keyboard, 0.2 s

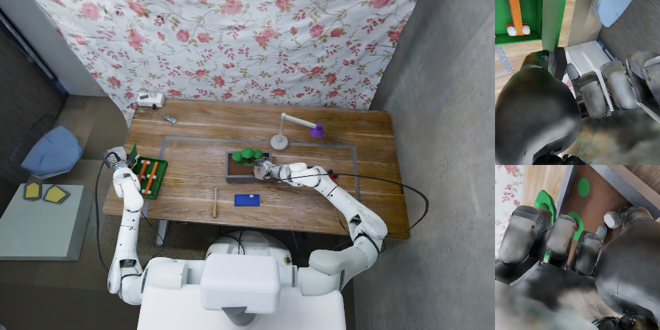R 61 1299 630, 4 94 35, 96 6 -27, 25, tips 32 -141 244, 31 -175 243, 29 -143 144, 51 -139 138, 63 -149 117. L -573 1193 641, -22 95 20, -69 -30 66, 25, tips -42 152 228, -41 187 228, -14 157 133, 6 159 130, 24 168 117. Camera 1392, -1 89 46, 100 1 0

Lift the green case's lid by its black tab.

R> z2 L> a24 r1 w5 k3 l3 x1
